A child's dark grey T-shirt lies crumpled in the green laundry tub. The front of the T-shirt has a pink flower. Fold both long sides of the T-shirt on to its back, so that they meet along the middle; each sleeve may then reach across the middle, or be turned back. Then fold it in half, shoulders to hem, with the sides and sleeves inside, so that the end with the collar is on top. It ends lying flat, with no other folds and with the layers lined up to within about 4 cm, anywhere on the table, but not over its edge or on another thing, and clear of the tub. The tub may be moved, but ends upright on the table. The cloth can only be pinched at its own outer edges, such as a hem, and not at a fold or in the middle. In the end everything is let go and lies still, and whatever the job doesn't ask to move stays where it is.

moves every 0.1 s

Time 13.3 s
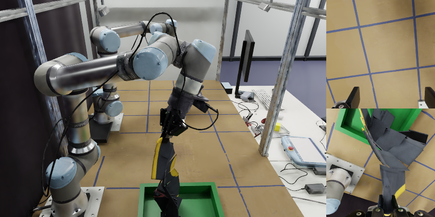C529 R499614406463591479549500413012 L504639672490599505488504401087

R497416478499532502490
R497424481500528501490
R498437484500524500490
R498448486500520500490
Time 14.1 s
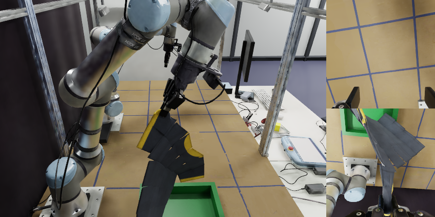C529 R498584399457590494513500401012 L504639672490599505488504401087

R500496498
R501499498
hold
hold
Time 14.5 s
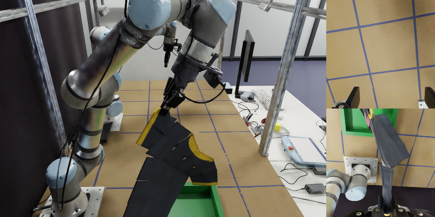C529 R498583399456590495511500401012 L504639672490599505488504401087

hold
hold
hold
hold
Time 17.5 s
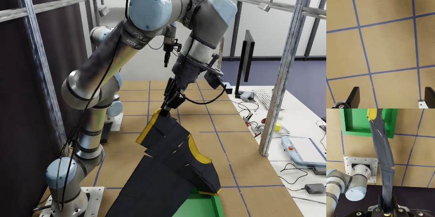C529 R499584398456590495511500401012 L504639672490599505488504401087

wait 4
R500501502
R500501504
R500502509
R500503514500501499490
R500505521
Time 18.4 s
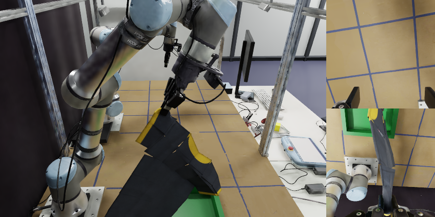C529 R499584400456590495511500401012 L504639672490599505488504401087

R500507527500502499490
R501509536
R501511542500503500490
R501513551500503500490
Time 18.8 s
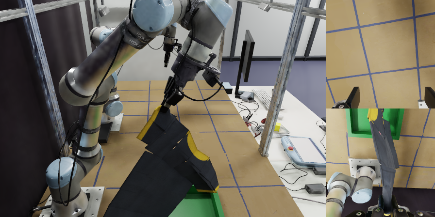C529 R499586408457590496509500400012 L504639672490599505488504401087

R501514557500504500490
R502516565500504500490
R502518572500504500490
R502520579500504500490
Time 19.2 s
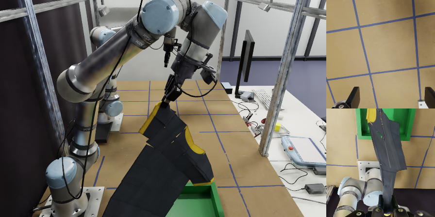C529 R499590423456590497506500400012 L504639672490599505488504401087

R502521584500504500490
R502523589500505499490
R501524592500506499490
R501525595500508499490
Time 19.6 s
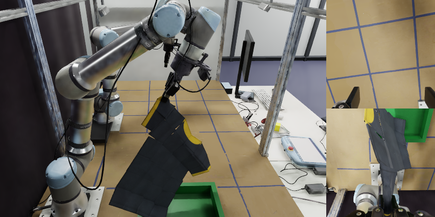C529 R499595444457590499502500400012 L504639672490599505488504401087

R501526596500509499490
R501527597500509500490
R502529598500509500490
R502532597500509500490
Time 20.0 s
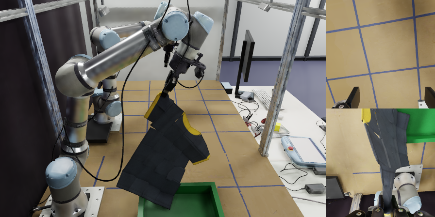C529 R499601467458591502495500400012 L504639672490599505488504401087

R503536597500509500490
R503541595500508499490
R503545594500507499490
R504550593500507498490
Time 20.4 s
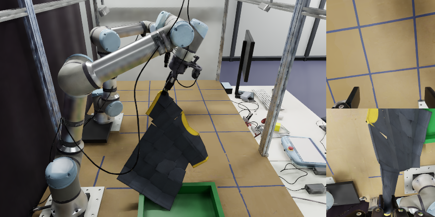C529 R499610490459591505488500401012 L504639672490599505488504401087

R504553592500506498490
R504556591500506498490
R504558590500506499490
R504561588499506498490
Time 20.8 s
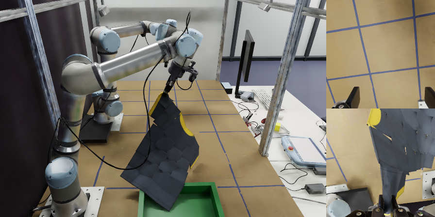C529 R500623512461592507483500401012 L504639672490599505488504401087

R503564586499506498490
R503569582499507497490
R502572579499507497490
R501576575499507496490
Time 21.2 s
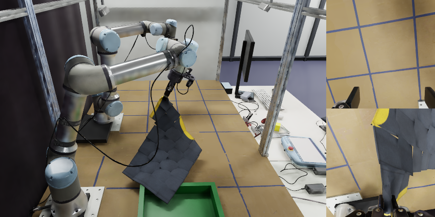C529 R501638532463593508478500403012 L504639672490599505488504401087

R501579573499507496490
R501581571498507496490
R501582570498508495490
R501584569498508495490
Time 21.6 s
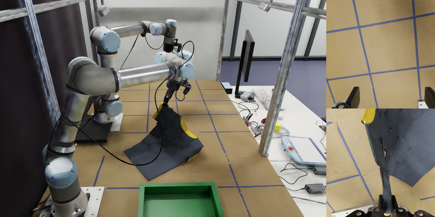C529 R501655547467594509473500404012 L504639672490599505488504401087

R501586568498508494490
R500589565497508492490
R500592563496508490490
R500595561495509488490
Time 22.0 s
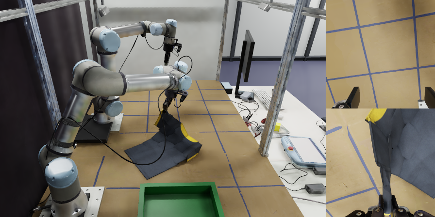C529 R501678565474596509466500406012 L504639672490599505488504401087

R500597560494509487490
R500593554494508486490
R500589548493507485490
R500580540493506485490
